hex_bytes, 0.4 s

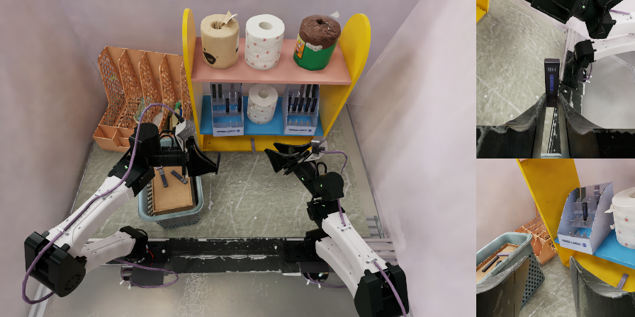R 132 667 436, -63 -30 71, 63 33 70, 46. L -51 658 363, 99 12 11, 16 -44 -88, 13. Camera 951, 3 86 51, 100 -3 0

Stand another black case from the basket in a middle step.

77C5E27C29DF76C9727CF8107FB887699844797FFF
